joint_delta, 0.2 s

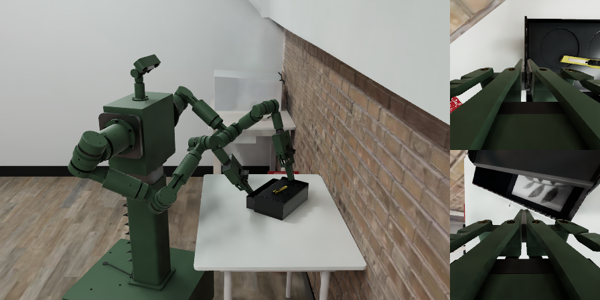R joints 148 -113 28 74 30 -83 -109, 519 103 52, 38 46 -81, 17 -89 -42, 0. L joints -145 -100 120 -73 -16 107 -18, 677 239 92, 30 -9 -95, -31 -95 0, 4. Torso joints 49. Base. Head 0 50. Camera 932 -1601 893, -28 90 -34, 95 30 0

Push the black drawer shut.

R505501504490505506493500 L500500500500500500500496 B500500500 E500499
